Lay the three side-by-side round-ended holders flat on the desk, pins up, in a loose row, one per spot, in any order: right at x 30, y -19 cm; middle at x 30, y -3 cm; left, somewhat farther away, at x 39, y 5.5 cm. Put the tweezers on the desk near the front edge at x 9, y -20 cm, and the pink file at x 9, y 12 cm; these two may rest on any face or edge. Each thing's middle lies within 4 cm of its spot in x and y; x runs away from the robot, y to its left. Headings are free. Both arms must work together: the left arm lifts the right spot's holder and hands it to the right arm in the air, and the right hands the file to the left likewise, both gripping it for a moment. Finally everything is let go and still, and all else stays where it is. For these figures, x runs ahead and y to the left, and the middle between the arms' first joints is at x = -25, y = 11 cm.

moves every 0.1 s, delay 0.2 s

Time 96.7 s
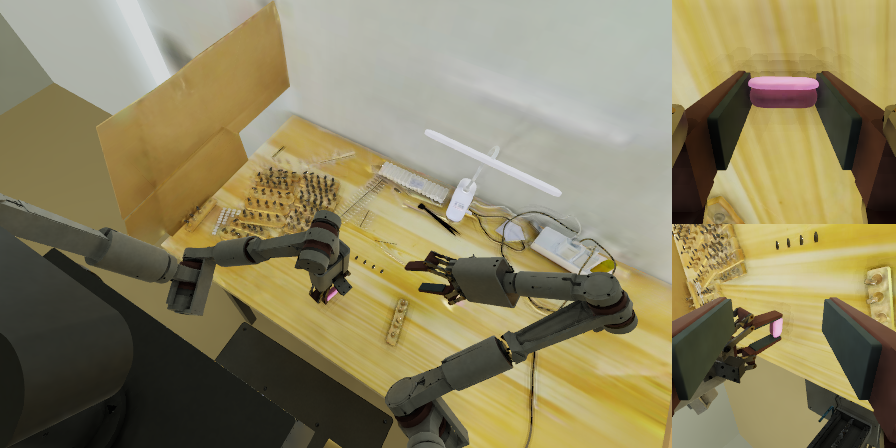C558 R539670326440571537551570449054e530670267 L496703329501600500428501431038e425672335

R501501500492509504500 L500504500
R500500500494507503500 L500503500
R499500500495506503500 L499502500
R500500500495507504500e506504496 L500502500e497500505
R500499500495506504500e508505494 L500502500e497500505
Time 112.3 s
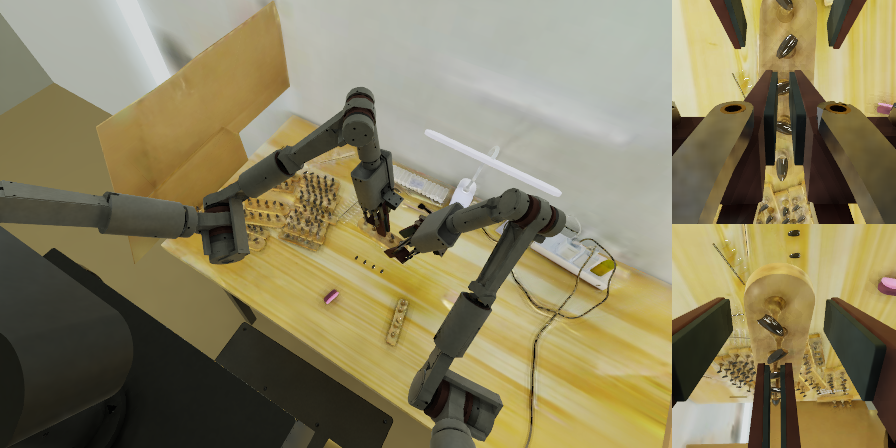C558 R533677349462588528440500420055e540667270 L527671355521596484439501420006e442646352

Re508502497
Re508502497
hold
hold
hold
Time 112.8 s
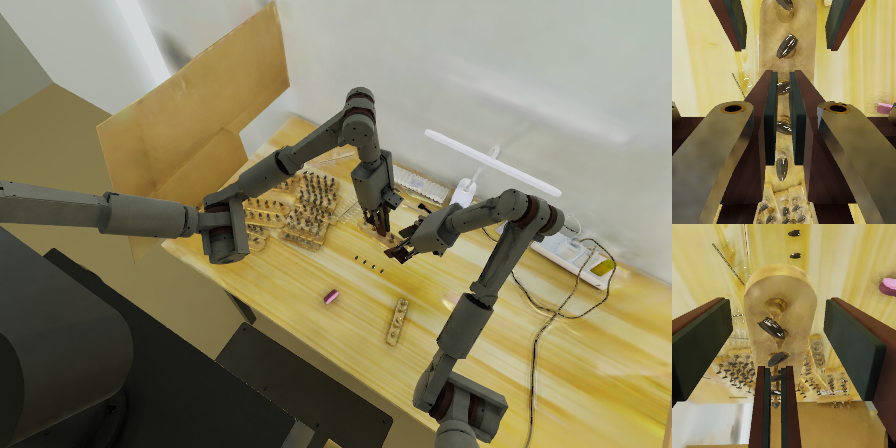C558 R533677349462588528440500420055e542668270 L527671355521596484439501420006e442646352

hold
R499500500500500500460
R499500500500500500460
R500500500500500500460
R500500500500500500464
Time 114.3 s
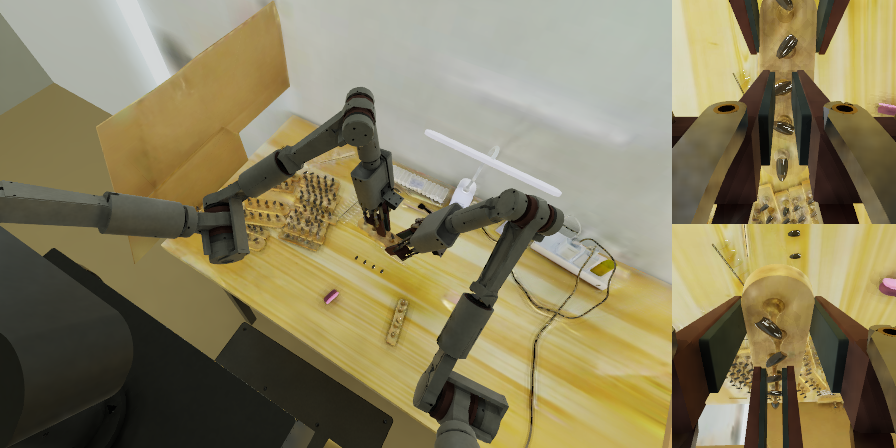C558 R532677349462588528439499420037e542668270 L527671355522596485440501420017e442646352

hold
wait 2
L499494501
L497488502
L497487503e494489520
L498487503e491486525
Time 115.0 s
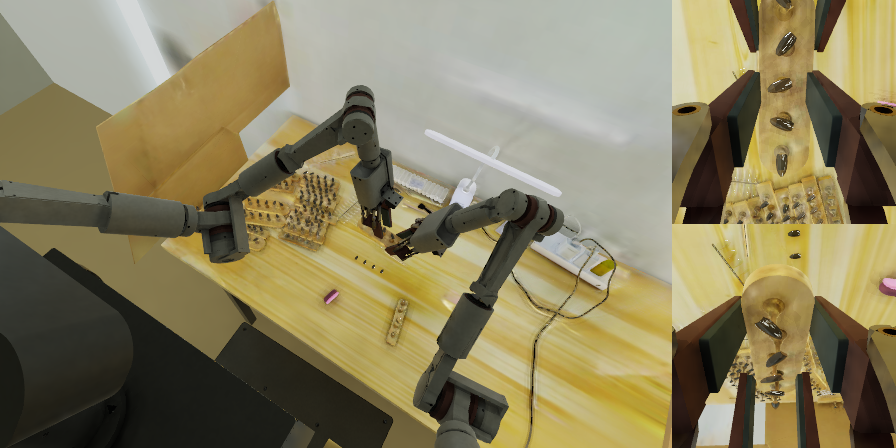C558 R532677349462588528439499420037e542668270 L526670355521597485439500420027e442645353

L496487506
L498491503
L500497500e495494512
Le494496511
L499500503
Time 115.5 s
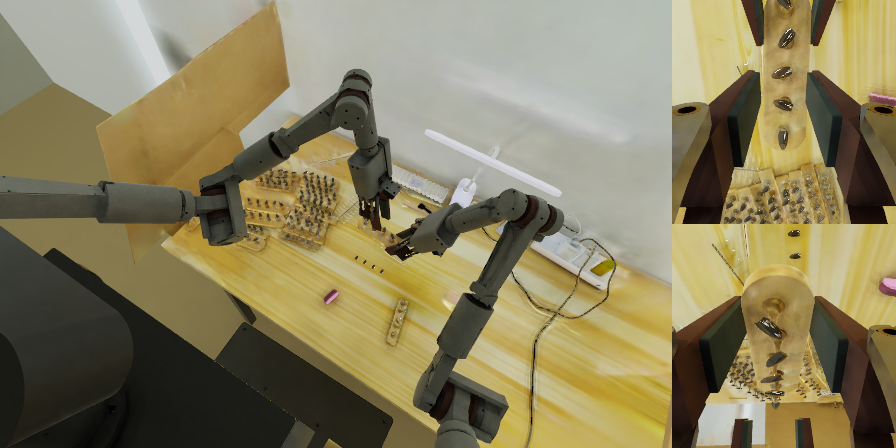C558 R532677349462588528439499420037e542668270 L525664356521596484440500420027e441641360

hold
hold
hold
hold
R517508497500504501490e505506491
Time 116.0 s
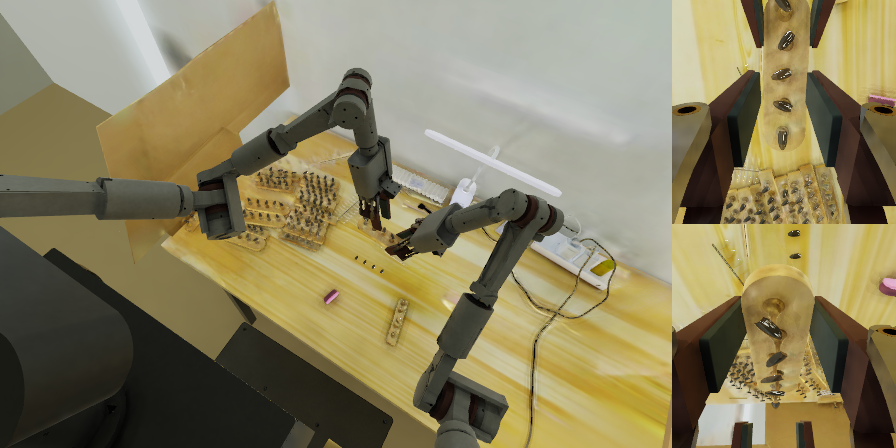C558 R532677349462588528439499420037e543669268 L525664356521596484440500420027e440639362

R559529487500516503490e519519470
R606551469500528503490e532530446
R631559447499533500490e536531431
R625551434498530498490e533524432
R583530448498519497490e521513453
R533512477499508498490e508505480
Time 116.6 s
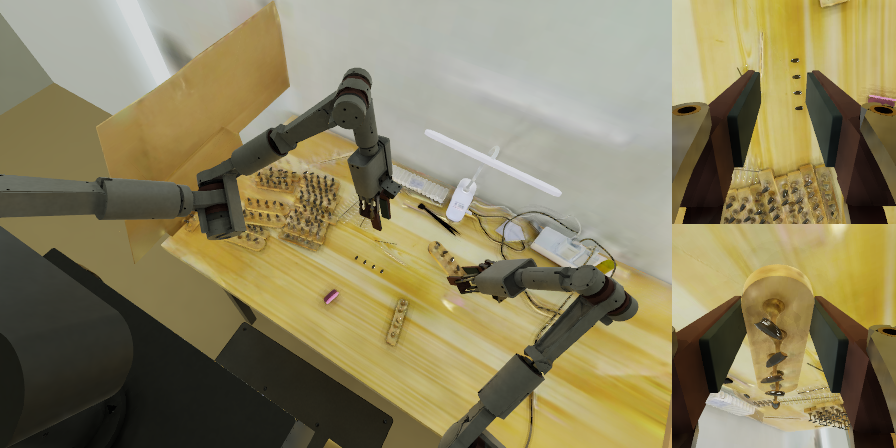C558 R578697333475588541413498451037e553679249 L525664356521596484440500420027e440639362

R505502496
hold
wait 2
L502502500499500499500e499501501
L508506498498502498500e498500502
L515511496496503497500e498499503
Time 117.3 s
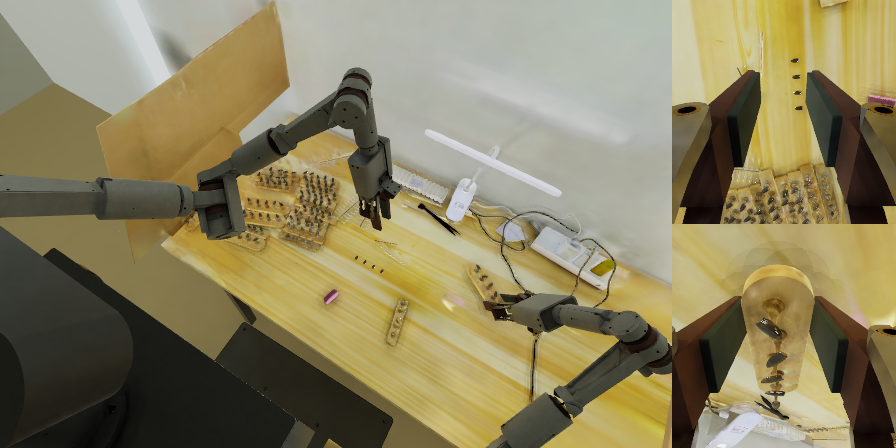C558 R593703324482589543408500462037e558682238 L525664356522596484440500420027e439639362

L521517495493503497500e498498504
L525521496492504495500e497497506
L529523498491503493500e495497507
L532526501490501493500e495496508
L533526506491499491500e495495508
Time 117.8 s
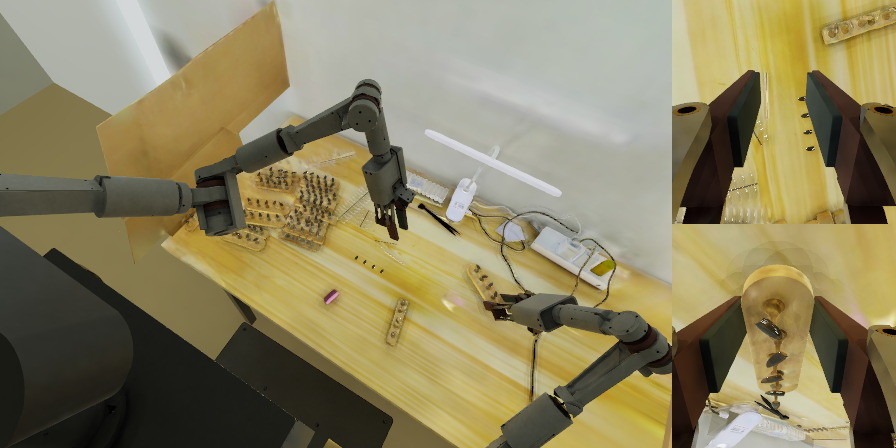C558 R593703324482589543408500462037e558682238 L537671353529591471434497425027e438639364

L533526512491497490500e494496509
L531527520491495490500e495495508
L529527529493492490500e495496508
L525526536495490490500e494496508
L520524541497489491500e494496508
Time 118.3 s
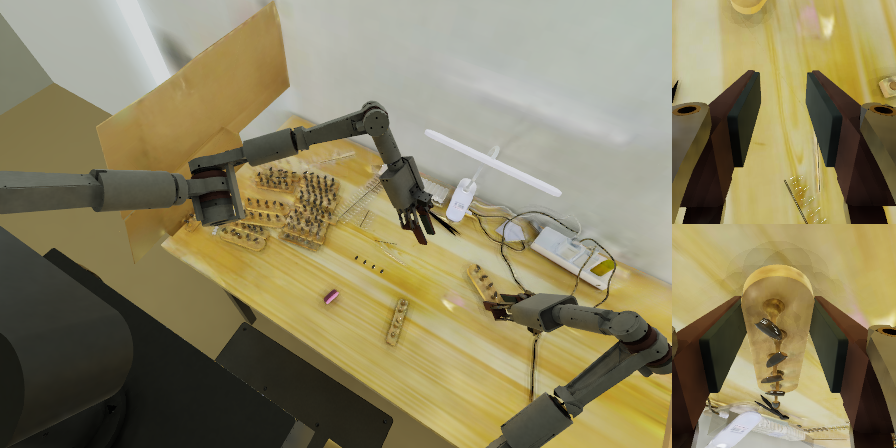C558 R593703324482589543408500462037e558682238 L556685359547577458437496422027e435636369

L515523544498489493500e496495507
L511520543500489494500e497496506
L506516538501490495500e495499505
L502513530501493496500e496499504
L500508518500496498500e499499502
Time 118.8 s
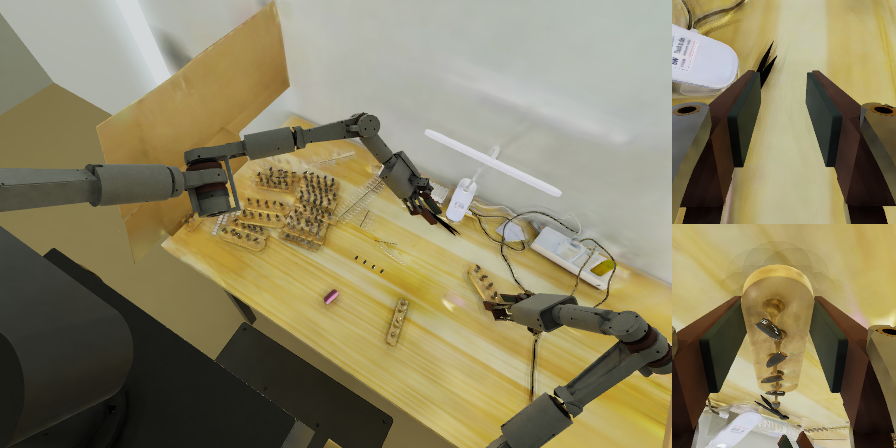C558 R593703324482589543408500462037e558682238 L566697381566567467454501411027e433634372

L499504507e500499501
hold
hold
hold
hold
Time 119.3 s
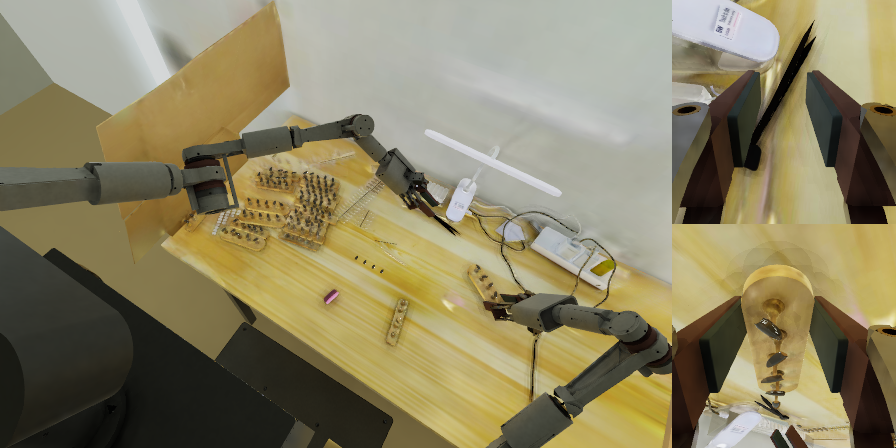C558 R593703324482589543408500462037e558682238 L566700388570565470459503409027e432634373

R500502500 L503502499501499501500
R500504500 L505505499
R500504500 L505506498
R500504500 L505505498501499501500
R500503500 L505504499
R500503499 L504504499
R500503500 L504503498500499501500
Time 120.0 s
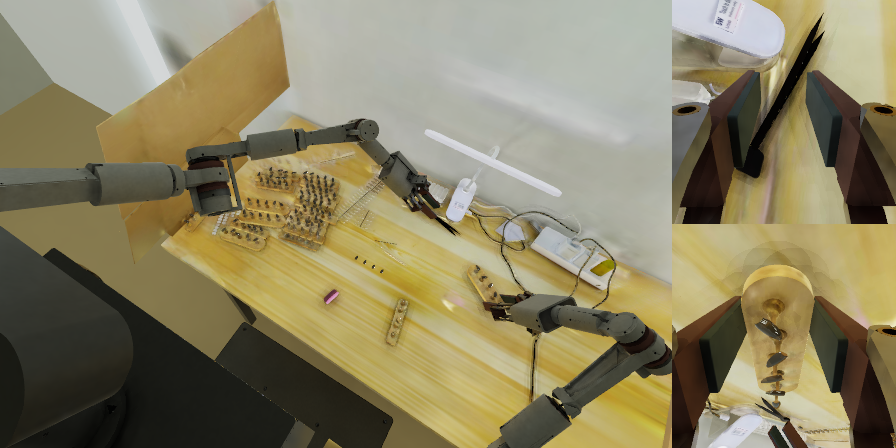C558 R593704324483588543407500462037e558682237 L568702388569567473461503408027e435633372

R500503500 L504503499e505492500
L503502499e504492501
R500502500 L500502500
R500502500 L500503500
R500502500 L500503500
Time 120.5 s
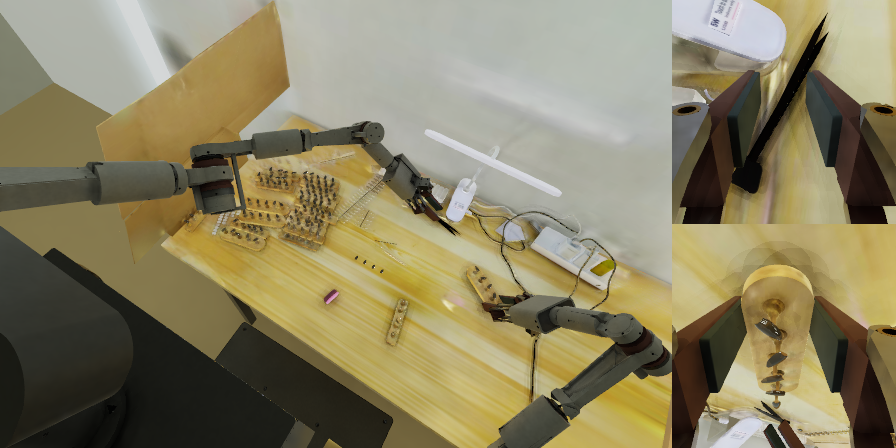C558 R593705324483588543407500462037e557682236 L570704387569567474462503408027e438630371

R500502500 L500503500
R500502500 L500503500
R500502500 L500502500
R500502500 L500502500
R500502499 L500502500
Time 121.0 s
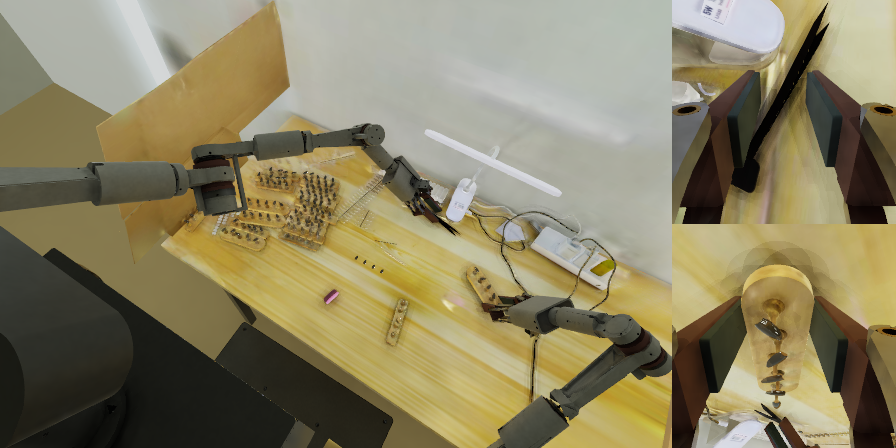C558 R593706324483588543407500462037e557682236 L570706387569568474461504408027e439629370

R500502499 L500502500
R500502500 L500502500
R500502500 L500502500
R500502500 L500503500
R500502500 L500503500
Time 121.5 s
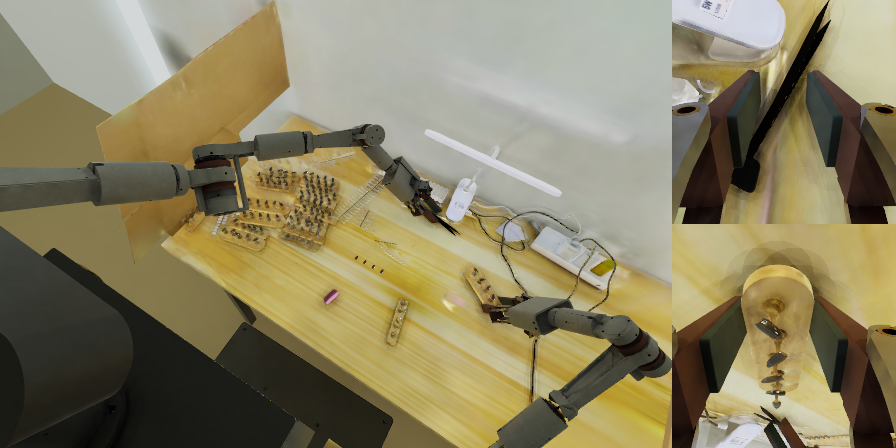C558 R593707324483588543407500462037e557683236 L570707387569568474461504408028e439629369

L500502499
R500501500 L500502500
L500501500
hold
hold
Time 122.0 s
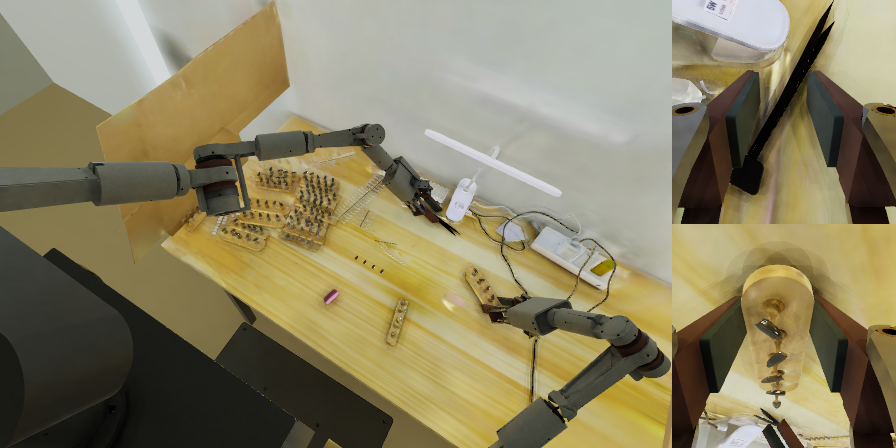C558 R593708324483588543407500462037e557683235 L571707388569567474462503408029e440629369

hold
R499500500500500500520 L500501500501500500471
R500501500500500500520 L500501500501500500471
R500501500500500500517 L499501500500500500483
R500500500500500500505 L500501500500500500494
L500501499500500501494
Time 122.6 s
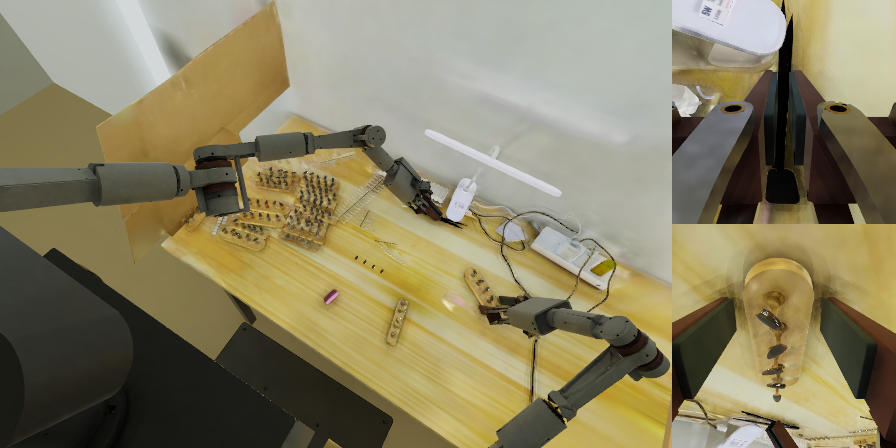C558 R593708324483588543407500462053e557683235 L571707387569567474461504408007e440629369

L500500499500500500494
hold
R500494500 L497499496
R500488500 L495497493
R500487501 L493498492
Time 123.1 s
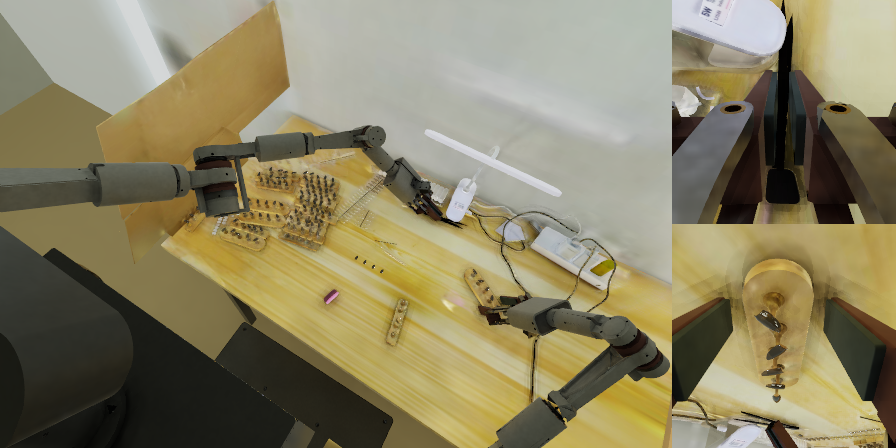C558 R593708324482588543407500462055e557683235 L571706387569567474462504408007e439630369

R500490500 L495497493
R501489500 L497495495
R501487500 L498492497
R500486501 L498491497
R500486501 L498491498
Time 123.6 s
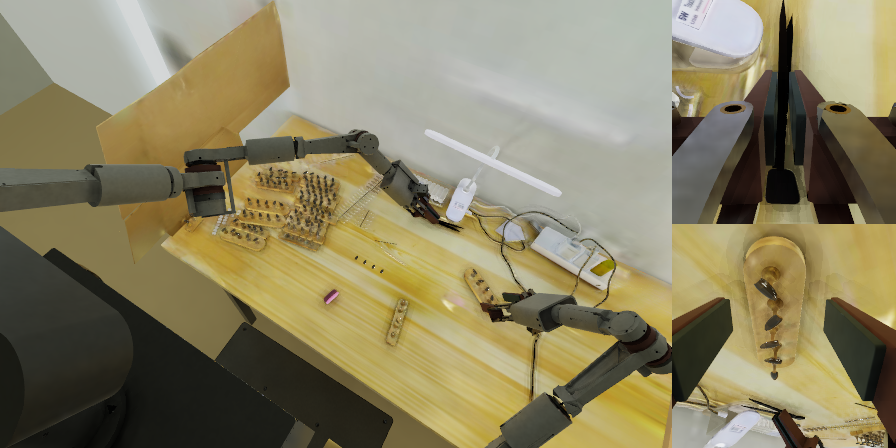C558 R593702324482588543408500462055e558681238 L569705384569567474462504408007e432635373

R501486500 L498491498e497505499
R501486500 L499491497e497506498
R501488501 L500492496
R500494501 L500496498
L499499500
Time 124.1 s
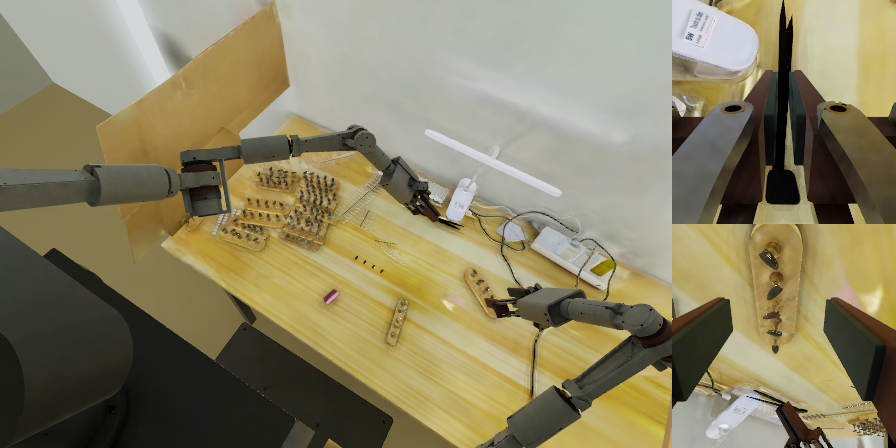C558 R593694324482588543408500462055e561680241 L568700382569568474461504408006e429637374

hold
hold
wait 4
L501499491500502500494e502501498
L502495471501506500494e503508492
L502489450503511500494e503517486
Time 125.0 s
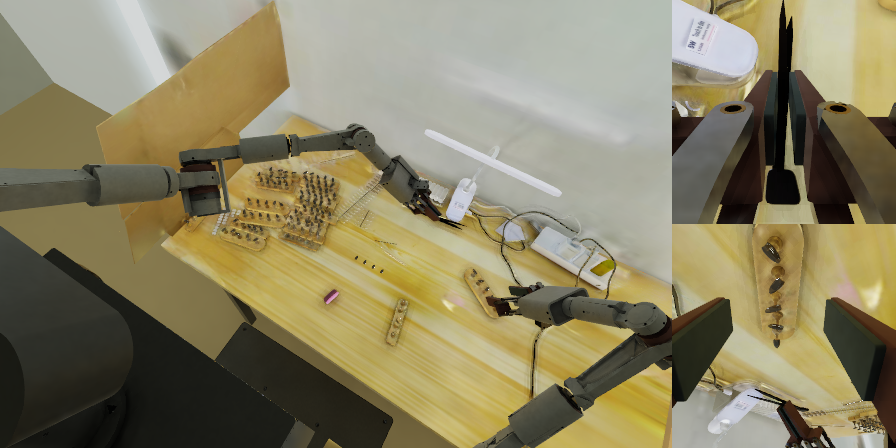C558 R593693324482588543408500462055e561679242 L567699382569567474461504408006e429638373

L501482437504513499494e503523480
L499476437505512498494e502526477
L496473444506511497494e501526476
L494472456506508496494e500523477
L494477471504504497495e499519481
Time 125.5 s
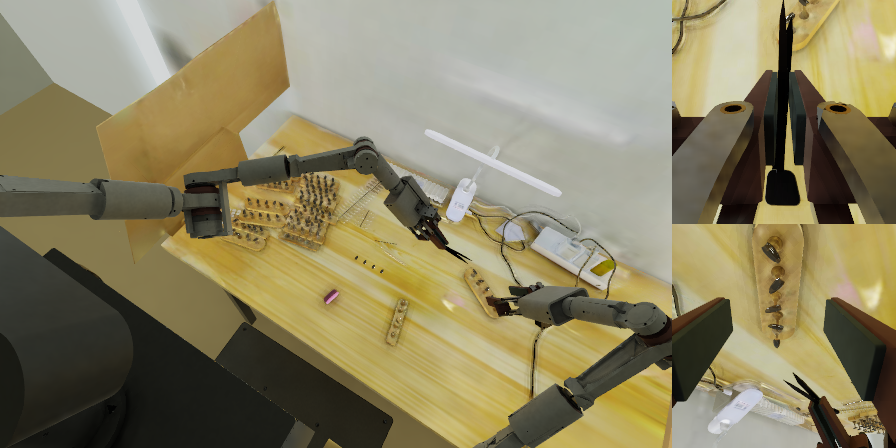C558 R593693324482588543408500462055e561679242 L566691354563570466443512419006e430647366

L496485484502502498494e500511488
L499494494e500504495
hold
hold
hold
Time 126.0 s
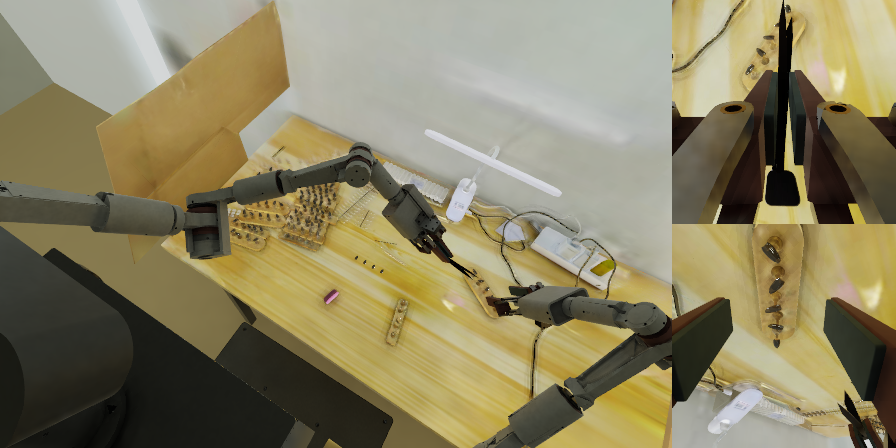C558 R593693324482588543408500462055e561679242 L564683343564569466439519423006e430655357

hold
L499508488499500501495e499507492
L495527457498499503495e498523473
L491542421495499504495e496538450
L489541396493499504495e494542434
L489528394492498503495e492537429
L491511411492498501495e492527437
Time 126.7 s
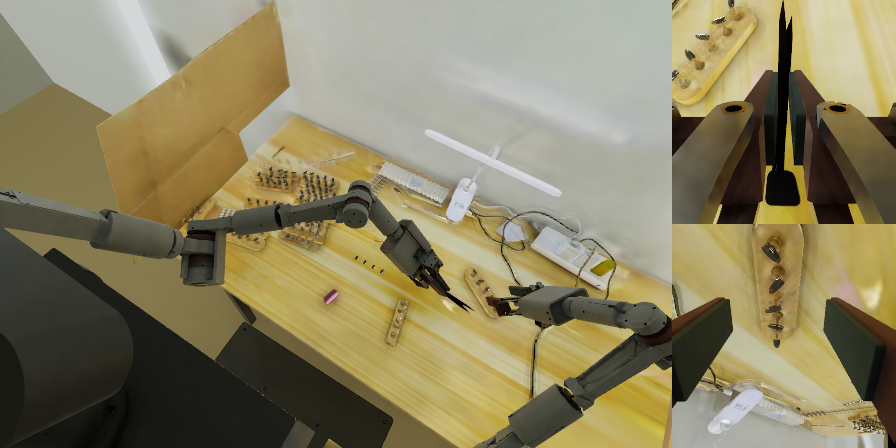C558 R593693324482588543408500462055e561679242 L561695322562570465441512420006e428664345

L493503441494499500495e494516457
L497500477e496506483
L499500496
hold
hold
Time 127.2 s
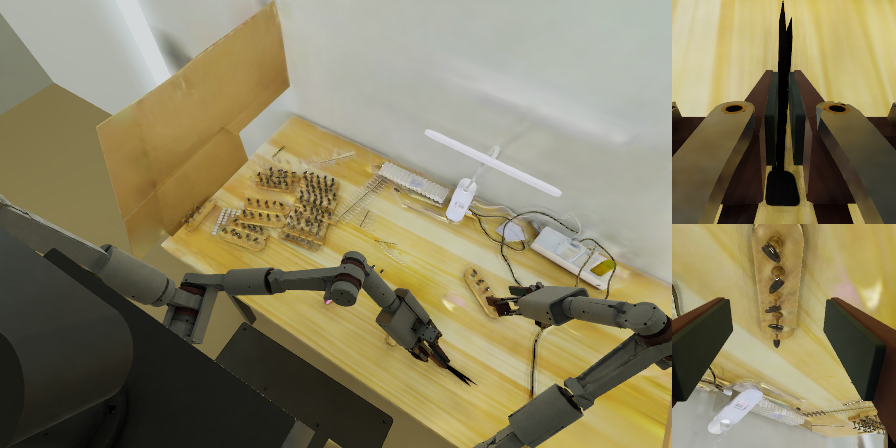C558 R593693324482588543408500462055e561679242 L558701289561568460442504419006e426675321

hold
L501502500
L500505500
L500505500
L500505500
L499505500e497500509
L499504500e497500510
L500504501
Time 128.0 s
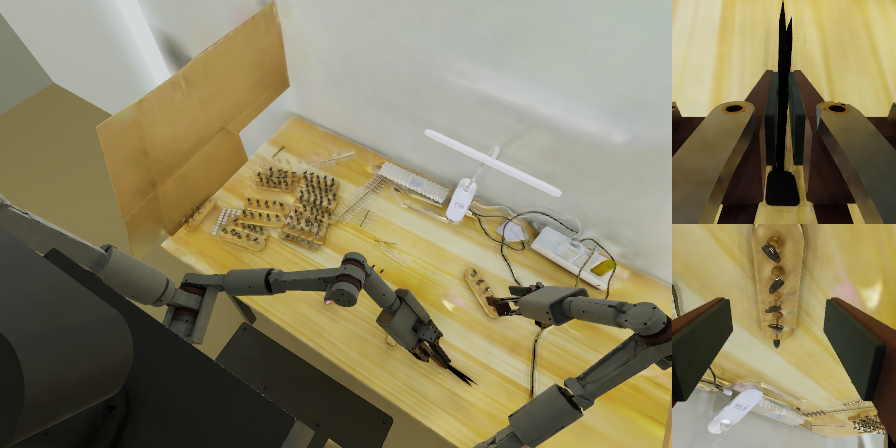C558 R593693324482588543408500462055e561679242 L558702290562568460442504418006e425675321

L500504500
L499503500
L500503500
L500503500
L500502500
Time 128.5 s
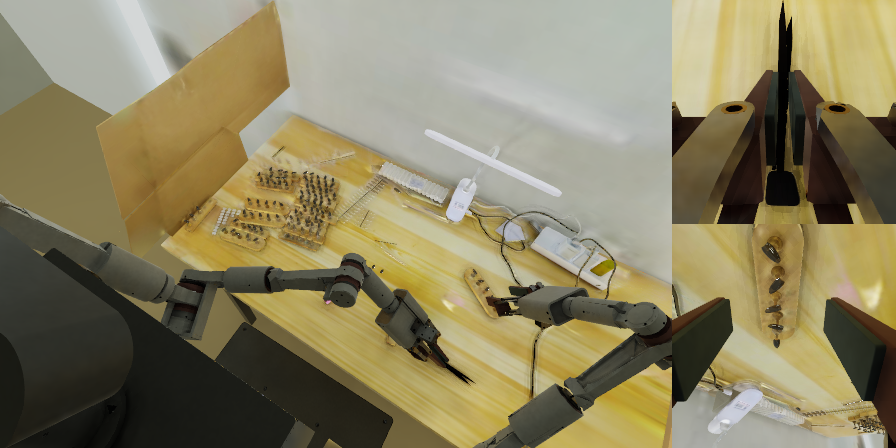C558 R593693324482588543408500462055e561679242 L558704290562568460443504418006e424675324

L500503500
L500503500
L500502499
L499502500
L499503500
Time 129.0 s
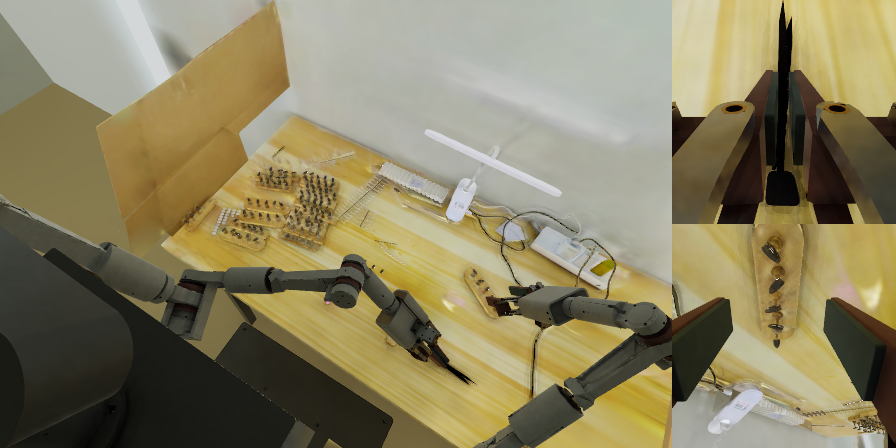C558 R593693324482588543408500462055e561679242 L558705290562568460443504418006e424676323

L500503500
L500502500
hold
hold
hold
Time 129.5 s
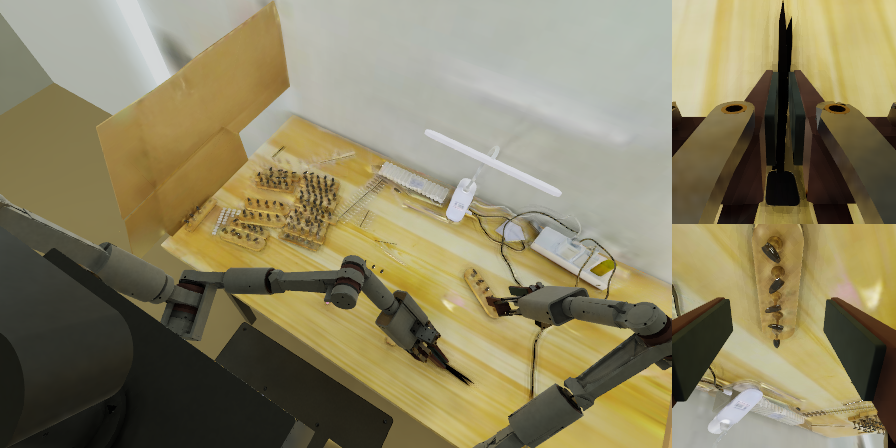C558 R593693324482588543408500462055e561679242 L558705290562568460442504418006e424676323

hold
L500501500500500500523
L500501500500500500523
L500500500500500500518
hold
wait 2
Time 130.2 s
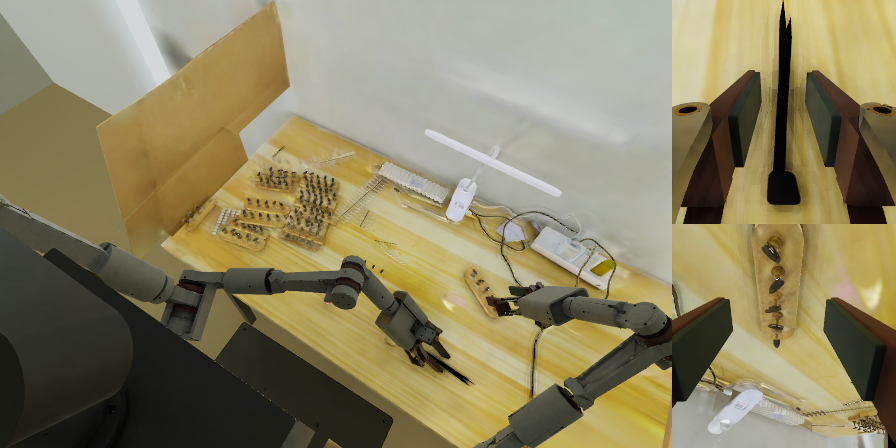C558 R593693324482588543408500462055e561679242 L558706290562568460442504418027e424676323

hold
L498494501
L497489502
L497487502
L496487503
L496487503
L497487502
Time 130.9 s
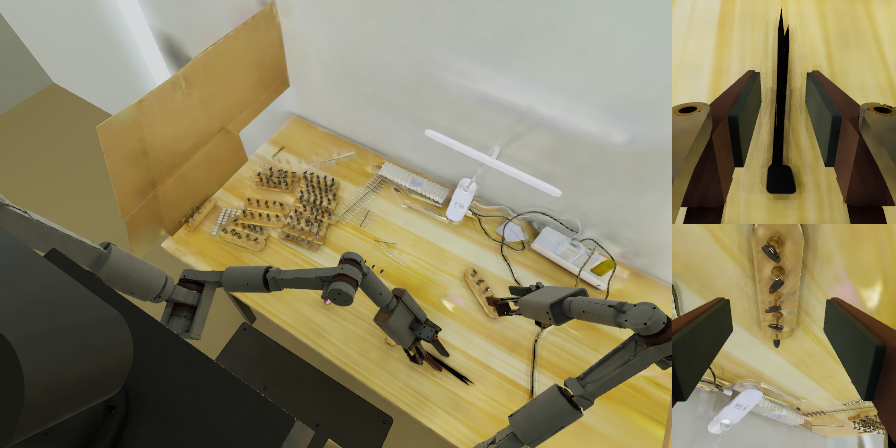C558 R593693324482588543408500462055e561679242 L557703291562568460442504418027e424676324

L499493501
hold
hold
hold
L500499506e499500500
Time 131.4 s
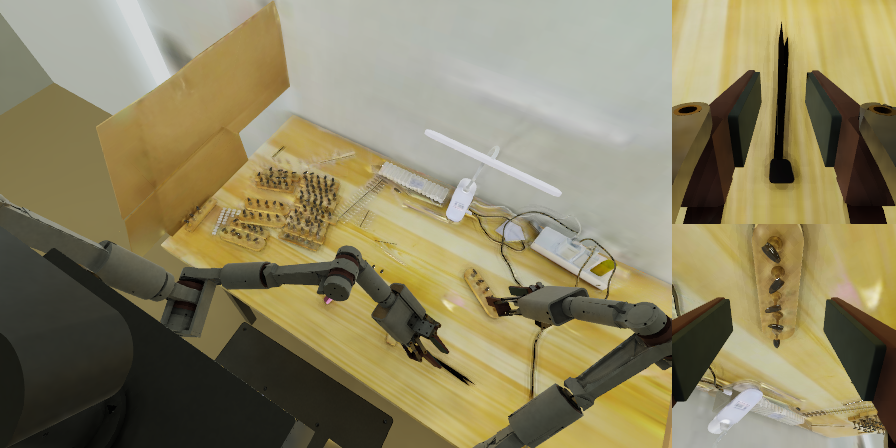C558 R593693324482588543408500462055e561679242 L556698291562568460442504418027e424675325

L498497523502498500500e499500501
L496495545505496500500e499500503
L492492565508495501500e499499504
L484491582509494502500e500498505
L474491595509492503500e499499506
L461491603509491505500e499498506
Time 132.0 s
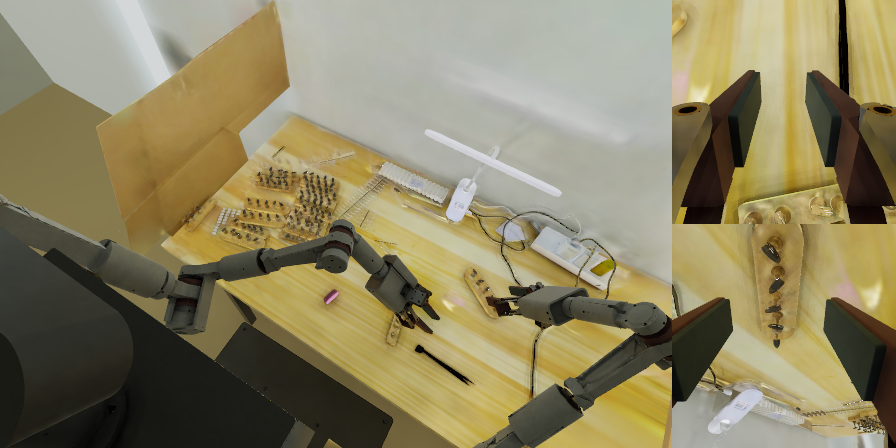C558 R593693324482588543408500462055e561679242 L552696314562572470447511416027e424675326

L448493604509490507500e499498506
L433495602507489508500e499498505
L421497591505489509500e499498505
L411500580502489510500e499498505
L407501563500489510500e500497504
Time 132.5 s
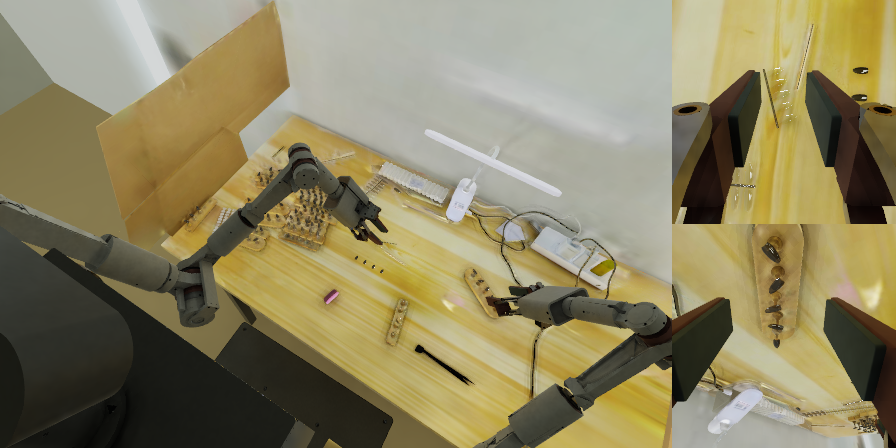C558 R593693324482588543408500462055e561679242 L524693368555583493459519411027e423674329

L406502547498489510500e500498503
L411504530496491509500e500498503
L418504516494492507500e500498502
L430504505493492506500e501498501
L446502499494494504500e501498501
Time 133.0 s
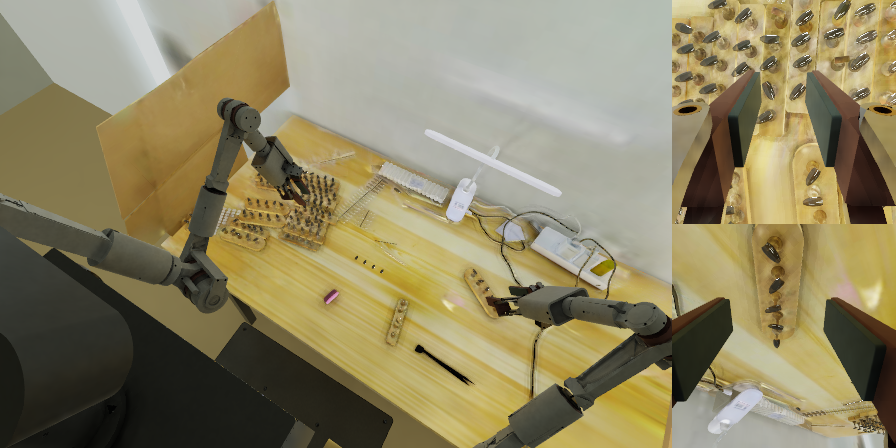C558 R593693324482588543408500462055e561679242 L474696396539592499472510404027e423673331

L461501496496496502500e500499500
L478501497498497501500e500500500
L493500499e500500500
hold
hold
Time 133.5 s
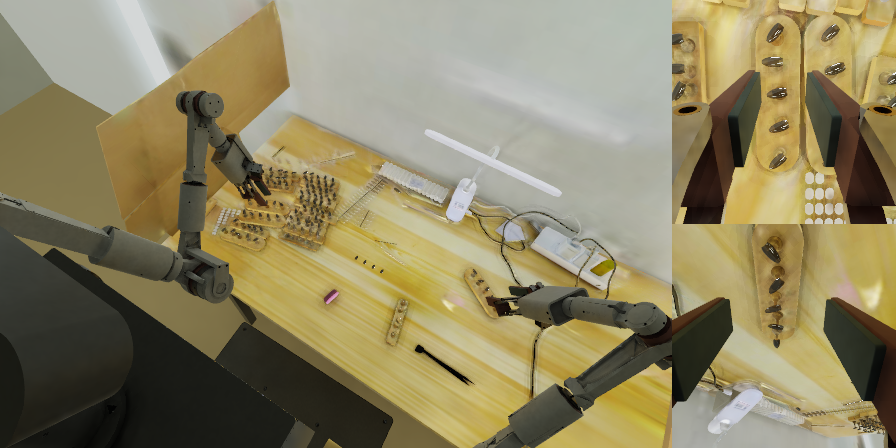C558 R593693324482588543408500462055e561679242 L452697396533594494480501402027e423673331

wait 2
L500507501e498502498
L500521503e493506493
L500523502e492507492
L499512499e496504496
L499503499
hold
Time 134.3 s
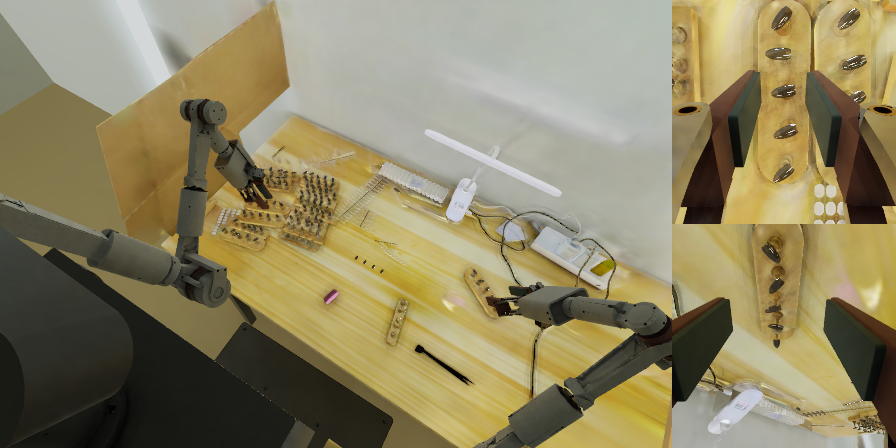C558 R593693324482588543408500462055e561679242 L452703397533594495480501402027e421675329

hold
hold
L500500500500500500473
L500500500500500500473
L500500500500500500484
L500500500500500500495
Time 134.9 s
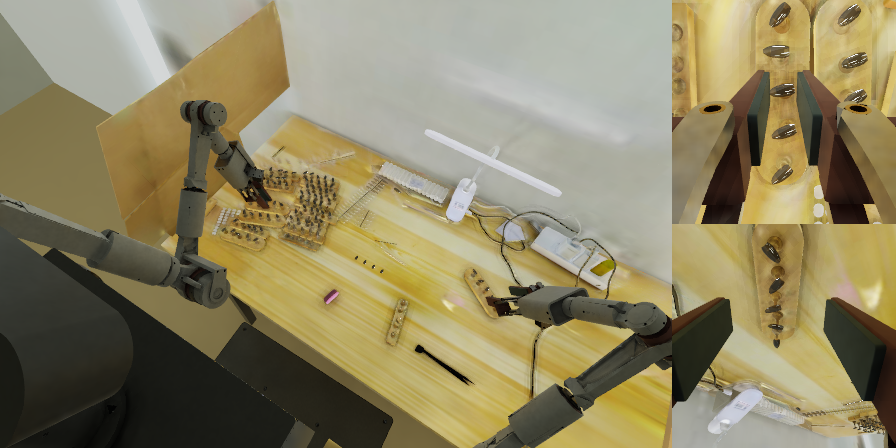C558 R593693324482588543408500462055e561679242 L452703396533594495480501402011e421675329

L500500500500500500495
L500500500500500500495
L500494500
L500488500
L500486500e489502514
L501486501e484504516
L499487502
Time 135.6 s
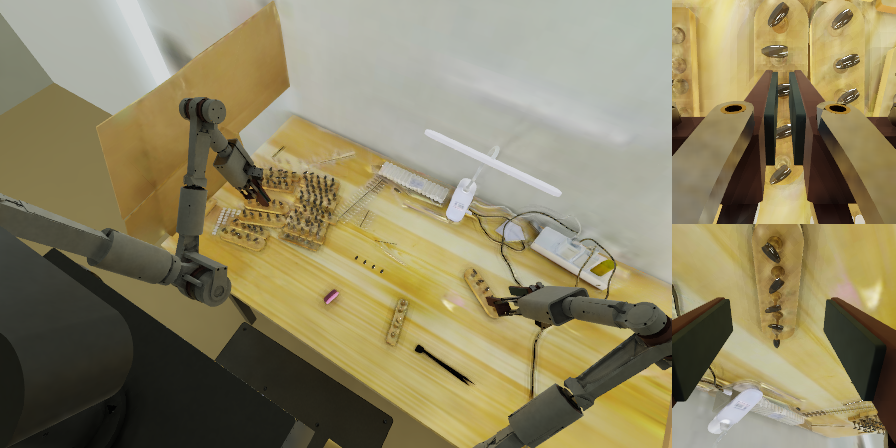C558 R593693324482588543408500462055e561679242 L452700396533594494481501402006e421674330

L500487501
L501486501e493499514
L500486501e489500515
L499493501
hold
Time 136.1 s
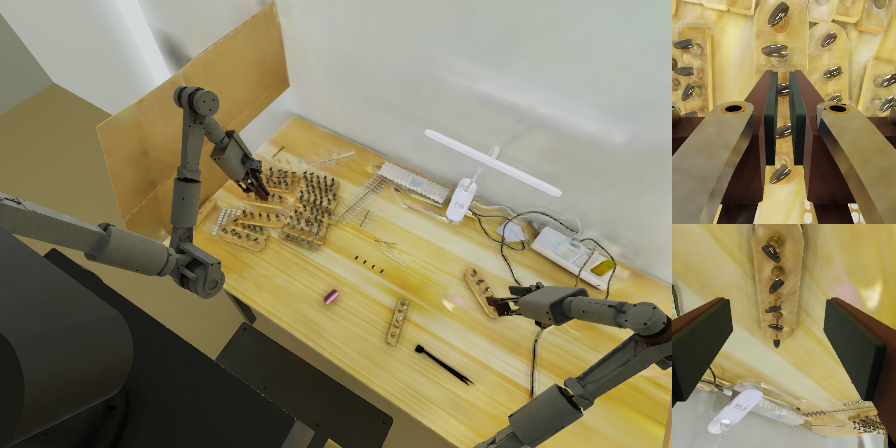C558 R593693324482588543408500462055e561679242 L452693396533594494481500402006e416675336

hold
hold
L506499501e501498502
L524497503500502499495e505496505
L548492504501505497495e510491509
L570488502502507496495e514487513
